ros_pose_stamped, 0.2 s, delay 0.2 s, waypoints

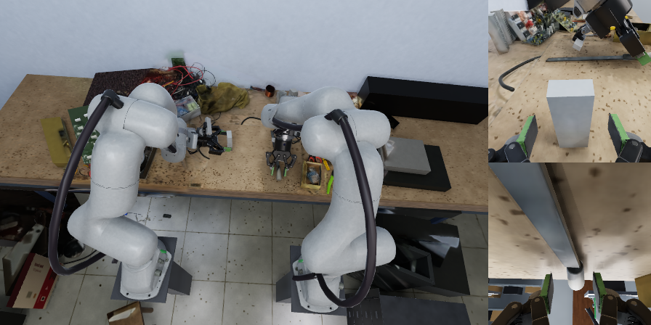R 396 -181 20, -67 5 -74, -1 -100 -5, 52. L 532 54 54, 19 -92 -34, -98 -20 -1, 87. Camera -175 -32 1109, 49 1 -87, 6 -100 2
right_pose: {position: {x: 0.3961, y: -0.1813, z: 0.0196}, orientation: {x: -0.933, y: -0.003, z: 0.358, w: 0.025}}
right_gripper: {position: 0.0522}
left_pose: {position: {x: 0.5318, y: 0.0539, z: 0.0539}, orientation: {x: 0.632, y: -0.517, z: 0.449, w: 0.361}}
left_gripper: {position: 0.0872}

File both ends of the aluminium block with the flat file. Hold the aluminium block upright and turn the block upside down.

right_pose: {position: {x: 0.3991, y: -0.1833, z: 0.0564}, orientation: {x: -0.933, y: -0.005, z: 0.358, w: 0.023}}
right_gripper: {position: 0.0623}
left_pose: {position: {x: 0.5212, y: 0.0842, z: 0.0769}, orientation: {x: 0.629, y: -0.521, z: 0.446, w: 0.367}}
